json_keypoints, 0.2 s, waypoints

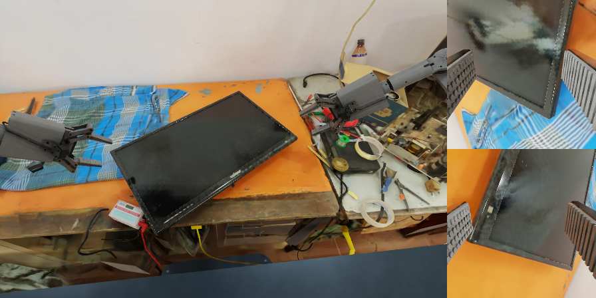R 495 -313 161, 9 75 -66, 41 58 71, 69. L 442 290 155, 19 -69 -70, -50 55 -67, 65. Base. Head -6 53. Camera 61 -5 634, 60 -6 -80, -10 -100 1
{"right": {"points": [484.2, -402.9, 239.8, 476.3, -339.1, 129.1, 513.0, -287.7, 191.9]}, "left": {"points": [419.5, 372.8, 239.1, 420.6, 313.4, 126.5, 463.3, 266.9, 183.5]}, "base": [0.0, 0.0, 0.000], "head": [-0.099, 0.919]}

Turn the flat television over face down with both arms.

{"right": {"points": [483.5, -398.8, 235.3, 478.9, -336.6, 123.1, 510.7, -282.3, 188.8]}, "left": {"points": [416.2, 371.3, 234.0, 419.8, 313.0, 120.3, 459.1, 263.2, 181.0]}, "base": [-0.2, -0.1, 0.000], "head": [-0.099, 0.918]}
